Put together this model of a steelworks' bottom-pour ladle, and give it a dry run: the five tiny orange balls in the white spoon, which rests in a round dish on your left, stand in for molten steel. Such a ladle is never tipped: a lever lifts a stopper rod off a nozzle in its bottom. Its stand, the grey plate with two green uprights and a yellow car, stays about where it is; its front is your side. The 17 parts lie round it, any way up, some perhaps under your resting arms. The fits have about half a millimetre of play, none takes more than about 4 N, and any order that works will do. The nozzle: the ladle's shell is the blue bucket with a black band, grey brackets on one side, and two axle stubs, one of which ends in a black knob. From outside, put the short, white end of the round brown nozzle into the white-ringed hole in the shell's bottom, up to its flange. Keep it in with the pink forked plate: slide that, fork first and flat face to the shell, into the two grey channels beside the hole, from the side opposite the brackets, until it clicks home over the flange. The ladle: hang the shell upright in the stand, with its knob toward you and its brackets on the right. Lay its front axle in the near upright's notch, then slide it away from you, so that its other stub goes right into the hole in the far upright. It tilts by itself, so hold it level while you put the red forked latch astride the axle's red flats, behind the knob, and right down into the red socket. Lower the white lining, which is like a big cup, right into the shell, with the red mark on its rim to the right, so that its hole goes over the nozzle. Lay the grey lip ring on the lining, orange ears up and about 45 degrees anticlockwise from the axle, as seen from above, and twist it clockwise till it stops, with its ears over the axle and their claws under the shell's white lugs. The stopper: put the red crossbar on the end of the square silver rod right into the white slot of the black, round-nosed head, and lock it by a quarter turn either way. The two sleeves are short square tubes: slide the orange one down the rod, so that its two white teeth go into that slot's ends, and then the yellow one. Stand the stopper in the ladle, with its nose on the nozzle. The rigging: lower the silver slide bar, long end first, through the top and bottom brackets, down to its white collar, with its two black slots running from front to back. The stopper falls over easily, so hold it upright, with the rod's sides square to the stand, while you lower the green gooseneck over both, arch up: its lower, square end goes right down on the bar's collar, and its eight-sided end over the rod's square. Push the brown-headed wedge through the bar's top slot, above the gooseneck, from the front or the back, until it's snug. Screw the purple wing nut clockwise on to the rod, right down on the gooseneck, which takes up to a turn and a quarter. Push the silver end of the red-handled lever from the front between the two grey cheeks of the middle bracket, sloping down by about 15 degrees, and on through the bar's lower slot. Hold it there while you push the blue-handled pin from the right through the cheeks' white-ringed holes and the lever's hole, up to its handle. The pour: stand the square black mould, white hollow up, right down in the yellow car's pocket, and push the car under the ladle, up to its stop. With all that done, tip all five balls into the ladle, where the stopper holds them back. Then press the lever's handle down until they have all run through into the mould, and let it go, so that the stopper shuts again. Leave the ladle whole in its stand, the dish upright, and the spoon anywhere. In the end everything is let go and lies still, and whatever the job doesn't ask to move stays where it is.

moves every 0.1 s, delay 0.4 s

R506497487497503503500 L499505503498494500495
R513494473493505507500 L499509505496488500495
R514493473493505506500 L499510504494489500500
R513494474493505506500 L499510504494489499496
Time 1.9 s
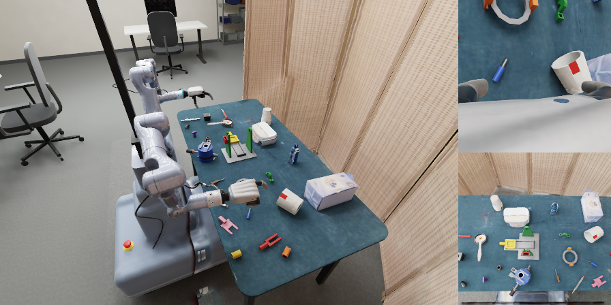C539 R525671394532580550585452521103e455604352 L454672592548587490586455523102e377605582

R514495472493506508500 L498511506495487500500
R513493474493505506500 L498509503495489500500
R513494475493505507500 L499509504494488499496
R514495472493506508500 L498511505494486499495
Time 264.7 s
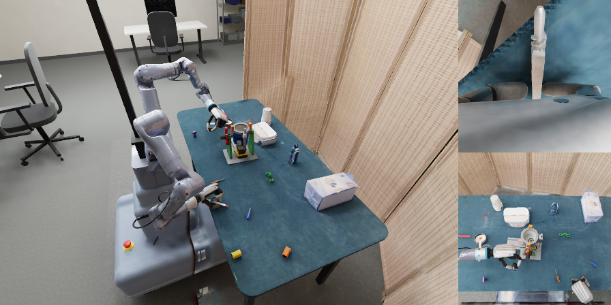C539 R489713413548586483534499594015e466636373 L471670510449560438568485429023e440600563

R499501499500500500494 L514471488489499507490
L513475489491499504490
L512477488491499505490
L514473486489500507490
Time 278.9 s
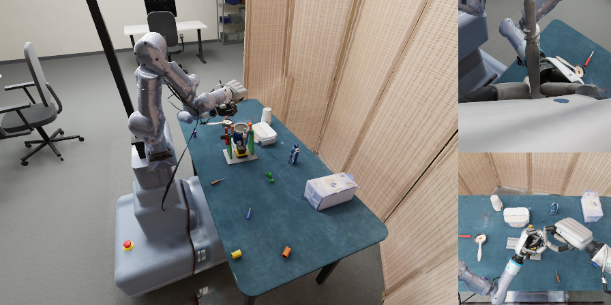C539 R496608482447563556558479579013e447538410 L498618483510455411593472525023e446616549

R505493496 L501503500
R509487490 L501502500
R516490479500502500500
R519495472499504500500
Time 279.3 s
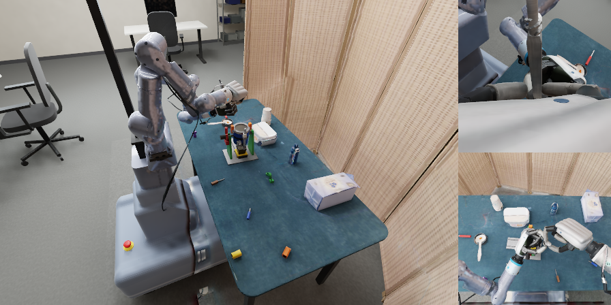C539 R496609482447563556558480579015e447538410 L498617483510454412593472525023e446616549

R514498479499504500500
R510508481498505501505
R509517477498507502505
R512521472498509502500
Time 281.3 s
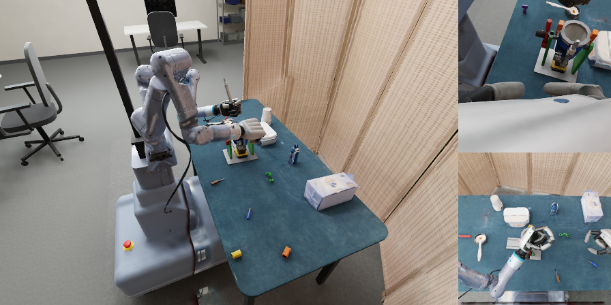C539 R517631440466568565585492552022e461544401 L503616480500453412597478512023e447609551

R508513483499506501500 L505496495500504501490
R508513483498506500505 L506497495500505502490
R510517478498508500505 L507495494499507502490
R511522472498510501500 L508495492500507502490
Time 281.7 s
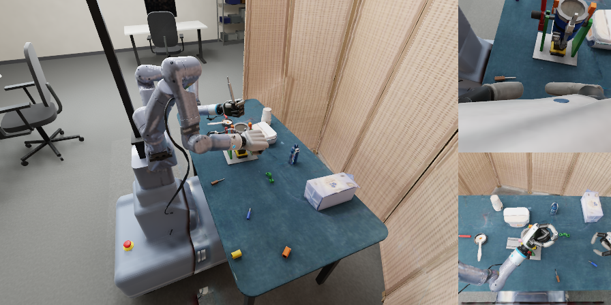C539 R521638431472569566590495543024e468549400 L505615477494452413598481503023e448605552

R508514482499506500500 L505496494500505501490
R508513482499506500505 L505496494500505501490
R510517478498508500505 L507495493499506502490
R511522472497510501500 L508495492499507502490
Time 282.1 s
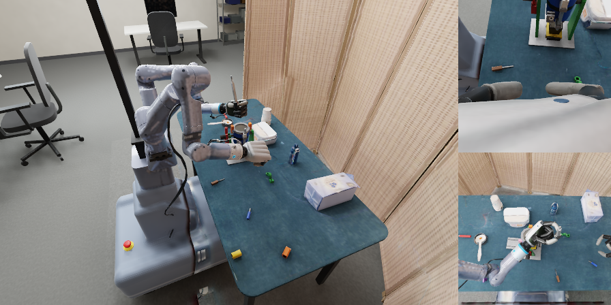C539 R524645423478571567594497534026e474554399 L508613475488451414599484495023e448601552

R508514482498506501500 L506496495500505501490
R508513482498506500505e506510493 L506496495500505501490
R510518478498508500505e508515492 L507495493499507502490
R510522472498510501500 L507496492500507502490
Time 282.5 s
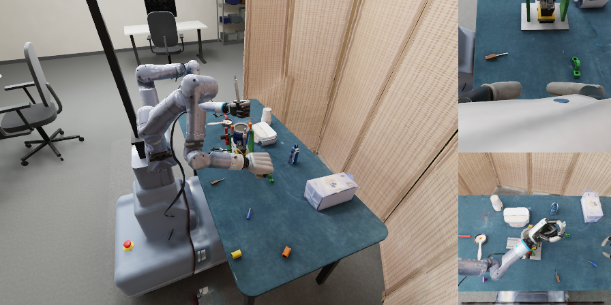C539 R528652414485573567597499524028e479560398 L511612473482449416598487487023e449598551

R507514482499507500500 L505497494500505501490
R507514482498507500500 L505497494500505501490
R510518477498508500500 L507497493500507502490
R511522472497509501500 L508497492500507502490
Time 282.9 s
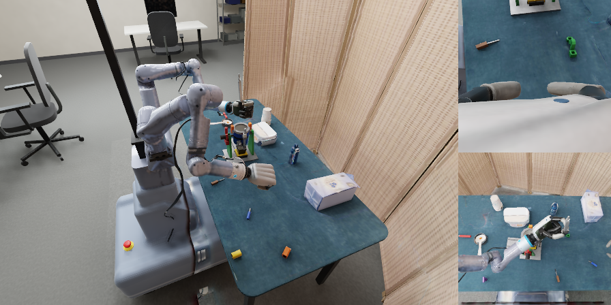C539 R532659405491575565599500513030e483565396 L513610470476447419597490478023e450596549

R507515482498506500500 L505498494500504501490
R507514482499507500500 L504498493500505501490
R510518477498509500500 L506497493499507502490
R511522472497510501500 L508496492500508502490
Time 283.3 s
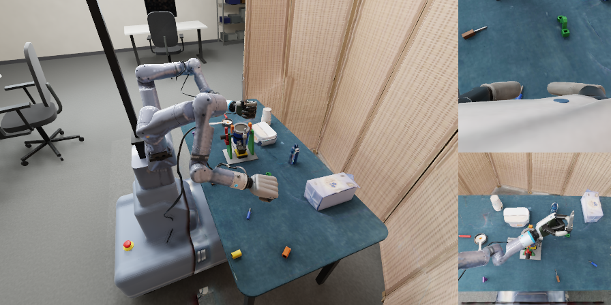C539 R535666396497577564600501503030e486572395 L516609468471445421595493470023e451594547

R507515482498506501500 L505498493500505501490
R507514481499507500500 L501500496
R509518477498509500500
R509523472497510501500
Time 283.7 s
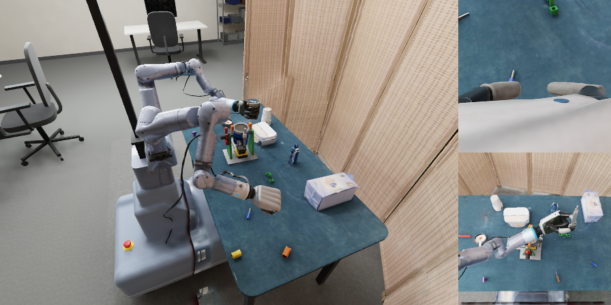C539 R539673388504579561600502491030e489578395 L519607466466443425592495462023e452594545

R507515482499506500500e501512494
R507515481499507500500e500512493
R510518476498509500500
R510522473497510501500
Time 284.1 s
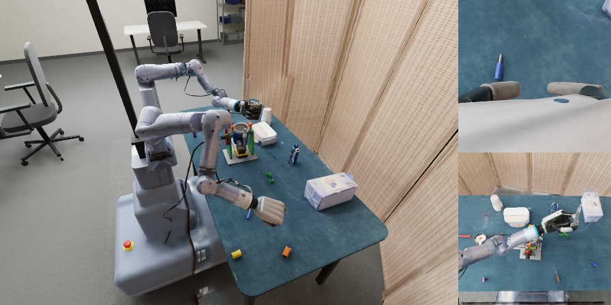C539 R542681379509581558598502480030e491585395 L519607465464444426591496459023e452595543

R506515482498507500500
R506515482499507500500
R509519476498509500500
R509521473498510501500
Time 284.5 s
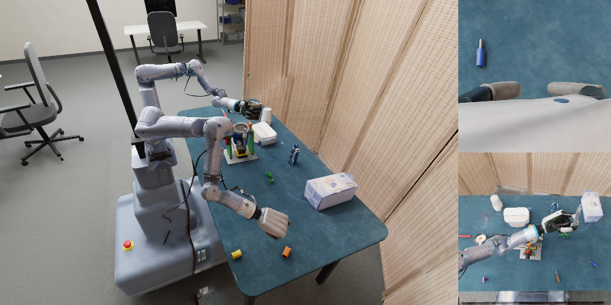C539 R546688370515583554595502470030e492591393 L519607465464443426591496459023e452595543

R506515482499507501500
R505512485498505500500
R505512485498505500500
R504512486499505500500
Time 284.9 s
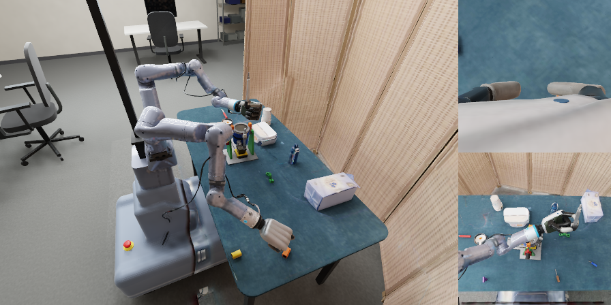C539 R550695361520585549591502459030e492598394 L519607465464443426591496459023e452595543

R503509489500505500500
R502507491500504500500
R502506492
R502505493499502500500
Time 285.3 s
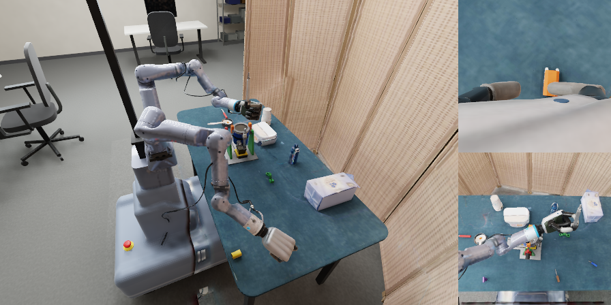C539 R552700355523586545588501452030e492603394 L519607465464443426591496459023e452595543

R502505494499503500500
R502504495
R502504494500502500500e498504495
R501503495
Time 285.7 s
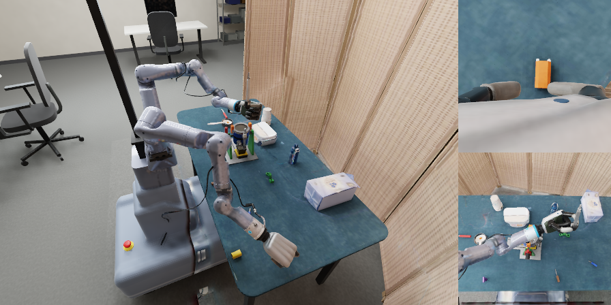C539 R553703352525586544586501449030e492607393 L519607465464443426591496459023e452595543

R500501497
R501499498
hold
hold
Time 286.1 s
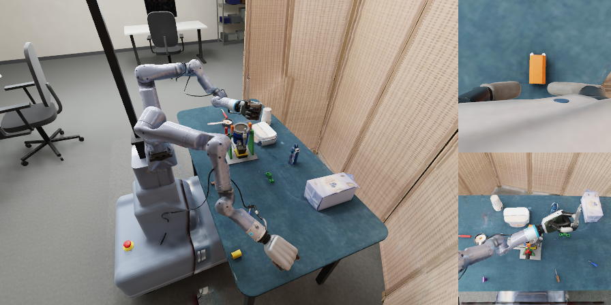C539 R554705350526587542585501447030e492608393 L519607465464443426591496459023e452595543

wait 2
R502505502
R504509505
R502511506
R501509504
R501508503
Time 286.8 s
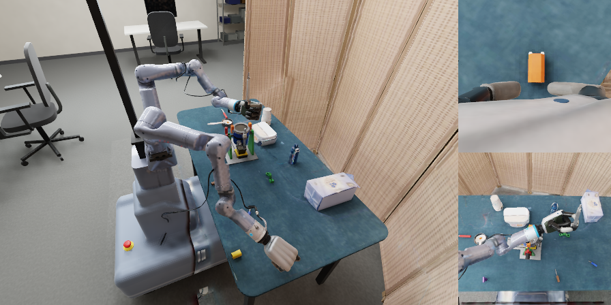C539 R555705349527587542584500446030e492609393 L519607465464443426591496459023e452595543

R501508504
R501507504
R501507504
R501507503
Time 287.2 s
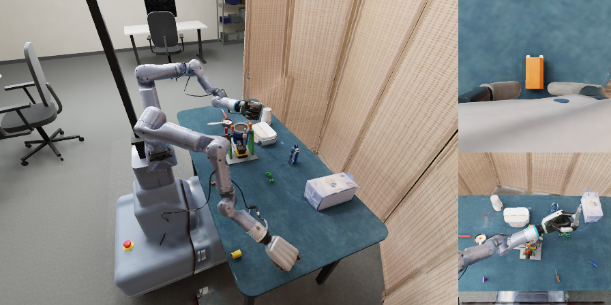C539 R556708351527587542584500446030e491612394 L519607465464443426591496459023e452595543

R500504502
R499502501
R499501500500500499489
R500501501500500499489
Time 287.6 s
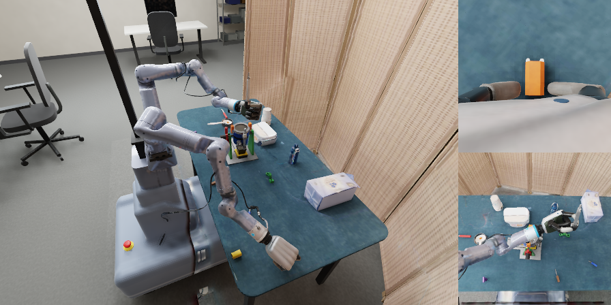C539 R556711352527587542584500446030e491614395 L519607465464443426591496459023e452595543

hold
hold
hold
hold
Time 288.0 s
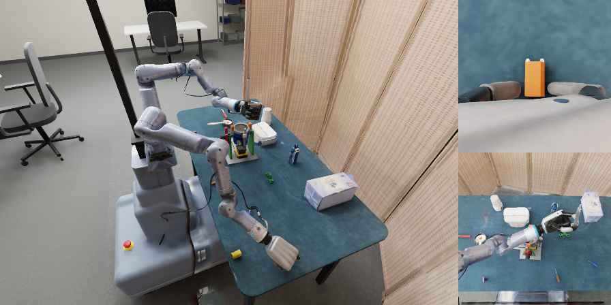C539 R556711352527587542584500446029e491615395 L519607465464443426591496459023e452595543

R500500500500500500494
R500500500500500500494
hold
hold
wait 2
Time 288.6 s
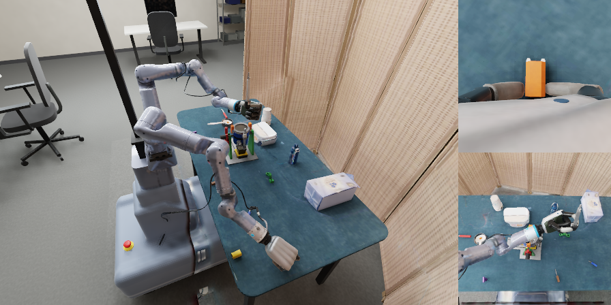C539 R556712353527586542584500446021e491615395 L519607465464443426591496459023e452595543

R500500500500500500483
R500500500500500500483
R500500500500500500486
R500500500500500500486
R500500500500500500486
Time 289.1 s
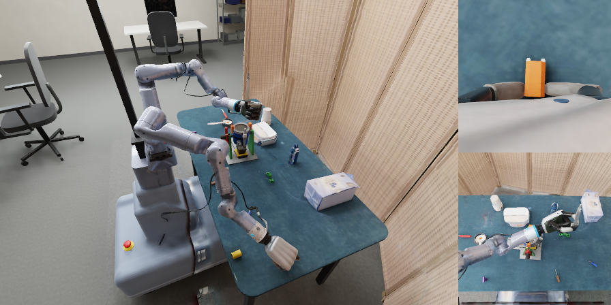C539 R556712353527586542584500446020e491615395 L519607465464443426591496459023e452595543

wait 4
R500486501
R500473501
R500461510495494496490
R496460520490489493490
R494462527489486492490
R495461527489485492490
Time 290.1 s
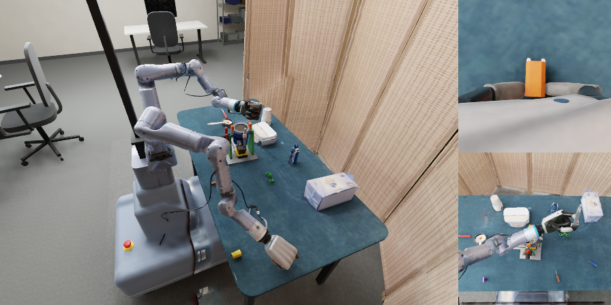C539 R556709353527586543584501446019e492612396 L519607465464443426591496459023e452595543

R495461526489486491490
R495461526489486491490e501490502
R495461526489486492490e500490501
R495459528490486491490
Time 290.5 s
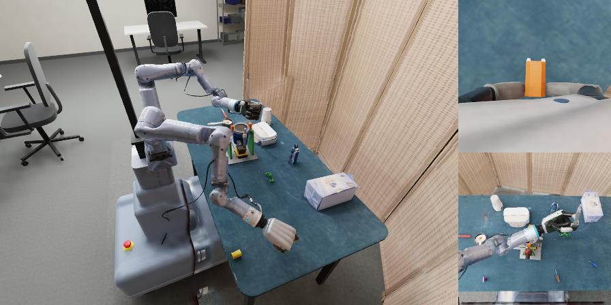C539 R554693362529589536591487460019e494604399 L519607465464443426591496459023e452595543

R495460528489486491490
R494460526489486491490
R495460527489486491490
R494461526489486491490
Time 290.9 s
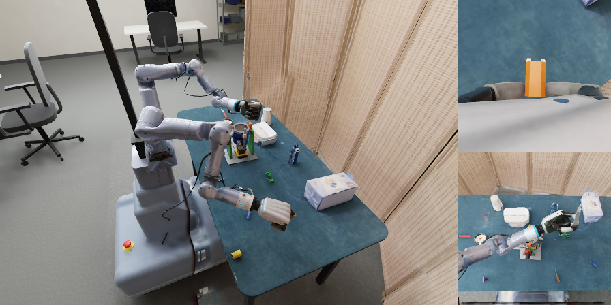C539 R551678373533590529594471482019e494600402 L519607465464443426591496459023e452595543

R494461527489486492490e500489500
R494461527489486492490e499487499
R494460528490486491490
R493461527489486491490
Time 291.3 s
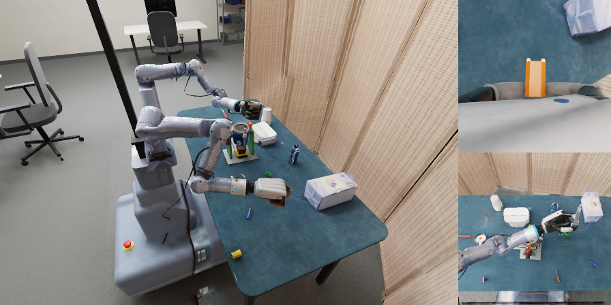C539 R549661384540589522590458506019e495598405 L519607465464443426591496459023e452595543

R493461528489486491490
R492459531493486491490
R491462531492486492490
R492461530491487492490
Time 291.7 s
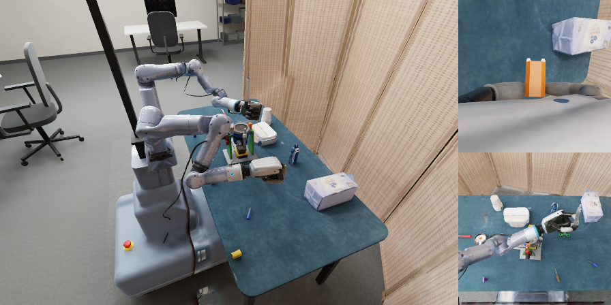C539 R546646395547587515581451532019e494593405 L519607465464443426591496459023e452595543

R492461530489487492490
R491460529489487492490
R491460528489487492490e474458498
R491460528488487492490e465454494
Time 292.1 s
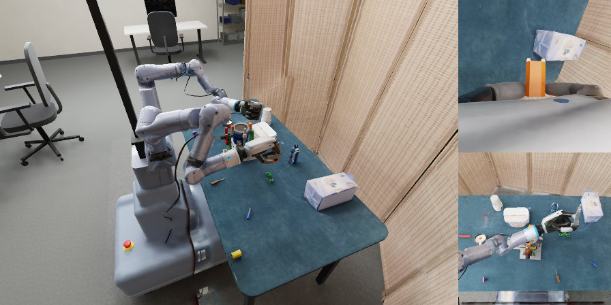C539 R543630406556582512566447554019e489578396 L519607465464443426591496459023e452595543

R490460529488487493490
R490459528488487493490
R491459527488487492490
R491459527487488492490e443468490
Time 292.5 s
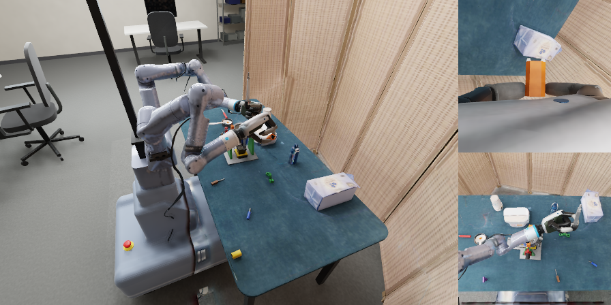C539 R540613418564576510547451573019e481563398 L519607465464443426591496459023e452595543

R490461528487488493490e439474484
R490462529487487492490
R489464530487487492490
R488465530487487493490
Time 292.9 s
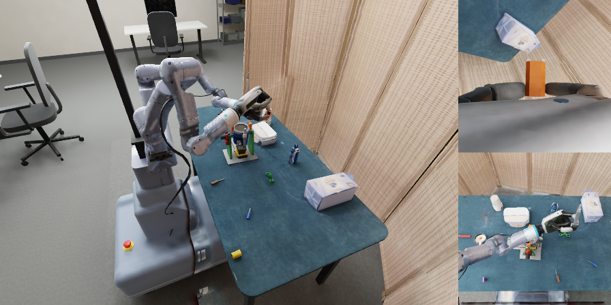C539 R536596431570570511526460588019e464547399 L519607465464443426591496459023e452595543

R488466533487487492490
R488469534487487492490
R486472536487486493490
R485474536487486493490
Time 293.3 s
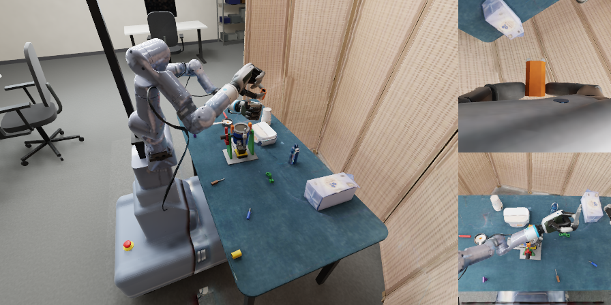C539 R531580443575565513506475597019e447539399 L519607465464443426591496459023e452595543

R488480530490488494490e500500519
R491487523493491496490e503501516
R494492516495494497490
R495493513496495497490
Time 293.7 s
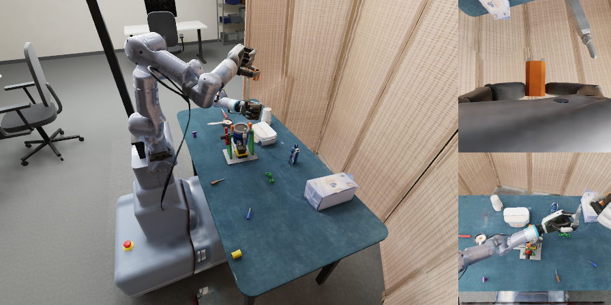C539 R525567457579559517485493599019e443537410 L519607465464443426591496459023e452595543

R496495511497496498490
R497497508498497499490
R497501505498498500490
R498505503498498500490
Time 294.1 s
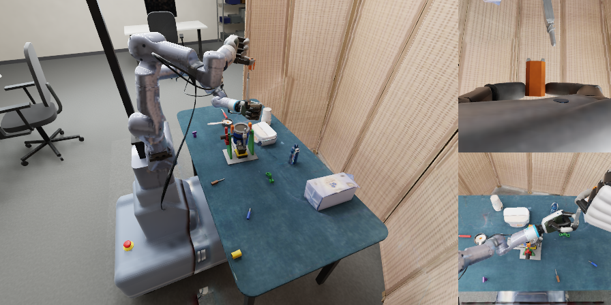C539 R521561466580556521473503596019e443537415 L519607465464443426591496459023e452595543

R498507503
R498508503498499499490
R498508504498498499490
R499505502
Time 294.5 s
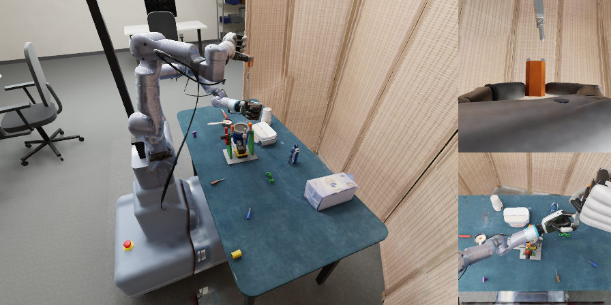C539 R520560470580555523469506595019e443537416 L519607465464443426591496459023e452595543

R500502500
hold
hold
hold
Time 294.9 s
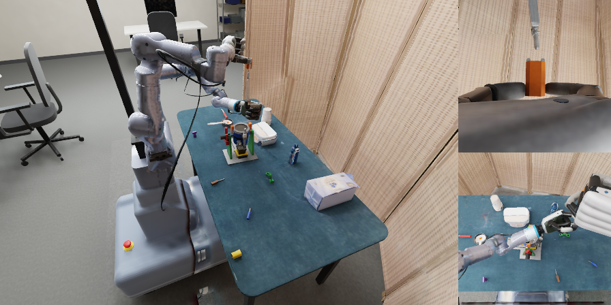C539 R519563471580555523467509594019e444537417 L519607465464443426591496459023e452595543

R499504500
R499507500501500500490
R498508500
R499508500502501501490
R500507499
R500506498
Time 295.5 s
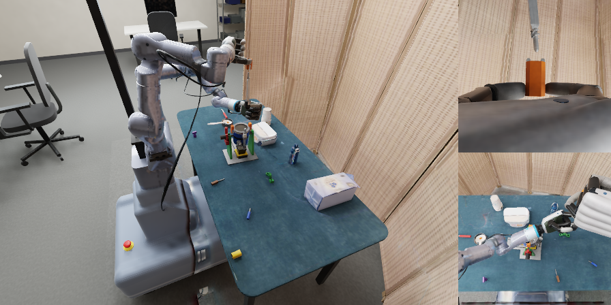C539 R519564471581554524467509594019e444537417 L519607465464443426591496459023e452595543

R500506498500502500490 L500500500500499500490
R500507498500503500490 L500500500500497500490
R501505499
R501504499500505499490 L501500502500495502490
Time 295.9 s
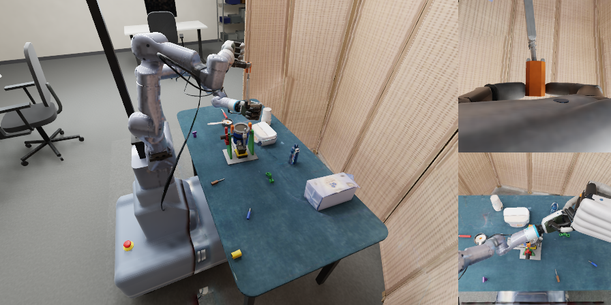C539 R519567471580554524467507594019e444537417 L519607465464443426591496459023e452595543

R501504499500508498490 L501500501500493502490
R500504499500502500490 L501499501499498502490
R501503499500495501490e515502500 L501499501499504500490
R500503498500491502490e524504494 L501499501501508497490
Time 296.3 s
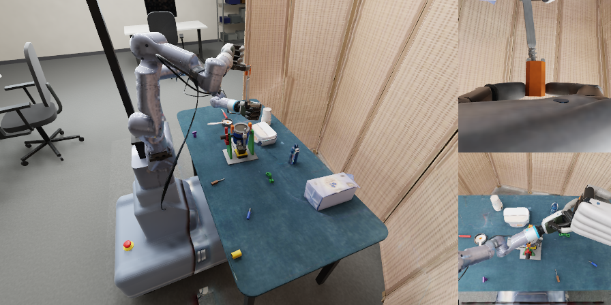C539 R519569471581554521470507595019e443537418 L519607464466444425592495462023e452594543

R499504499500489503490 L499499500501511496490
R499504499500491503490 L499498499501509496490
R499505499499494502490 L499499499501506497490
R499504499499502500490 L499498499500498499490
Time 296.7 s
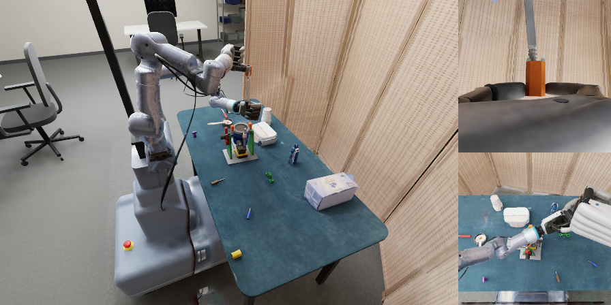C539 R519570470582553522470507595019e444537419 L520608465467442425592497461023e452594544

R499504499499509500490 L499497500500491500490
R500504499499512499490 L500496501498488503490
R500503499500512498490 L500496502498488503490
R500504499500503501490 L500496502498498502490
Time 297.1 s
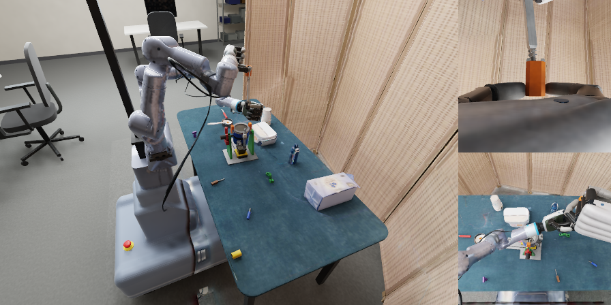C539 R519570470578554530461506592019e450539417 L519608465458445428588495453023e453597541

R500504499499493502490 L501496502498508500490
R499506498499489503490 L502497501500510496490
R498507499499489503490 L500497499501509495490
R498508499499496502490 L499496499500503497490
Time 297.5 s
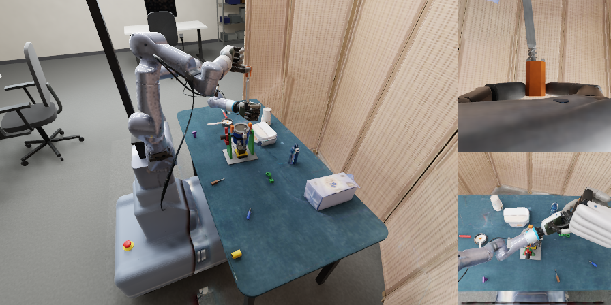C539 R519570470583552520473507596019e443537420 L519608464469444423593498464023e452594544

R498507499499503501490 L499499500500498499490
R499508498499505500490 L500498501499496501490
R500507499500505500490 L502499502500494501490
R500506499500503501490 L502497501499496501490
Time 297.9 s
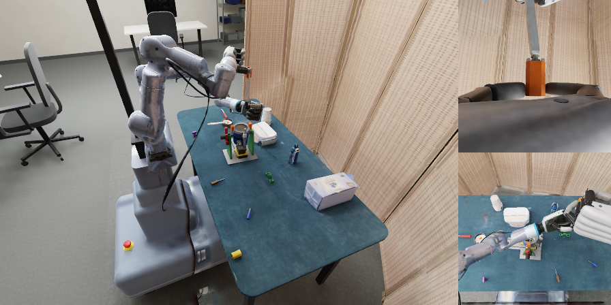C539 R519572470579554529462507592019e449539416 L519608465459444428589495454023e453597542

R499504499 L501496501
R499503499 L501495502
R499504500 L501496502
R499504500 L501496502
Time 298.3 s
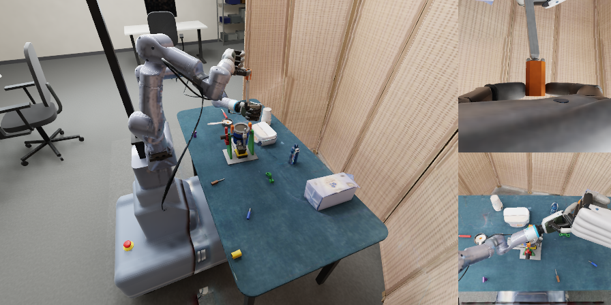C539 R519573470581554525467507594019e447538417 L519609464463444425591496458023e452596543

R499504500 L501496501
R499504499 L501497501
R498505499 L500497501
R498508499 L500498501
R499511498
R499512498
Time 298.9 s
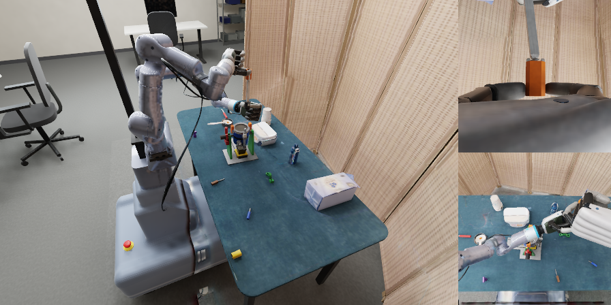C539 R519573470581553524467506594019e447538417 L519608464464444426591496459023e452595544

R499514497 L500498500
R500500500500500500490 L500497500
R500500500 L500497500
R500502500 L500498500
R500505498
